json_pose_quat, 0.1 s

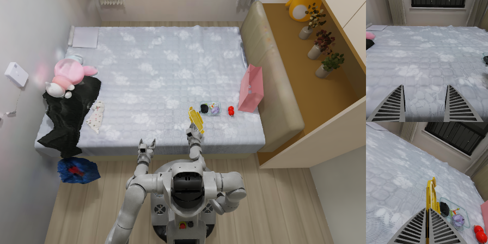R 490 -68 205, 90 1 -44, 22 -87 44, 3. L 361 259 210, 87 0 -50, 1 -100 1, 86. Camera -153 39 1501, 46 -2 -89, -2 -100 2
{"right": {"position": [0.490, -0.068, 0.205], "rotation": [0.132, 0.819, 0.220, 0.514], "gripper": 0.003}, "left": {"position": [0.361, 0.259, 0.210], "rotation": [0.002, 0.866, 0.004, 0.500], "gripper": 0.086}}

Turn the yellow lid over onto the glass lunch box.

{"right": {"position": [0.510, -0.072, 0.214], "rotation": [0.110, 0.831, 0.167, 0.519], "gripper": 0.000}, "left": {"gripper": 0.087}}
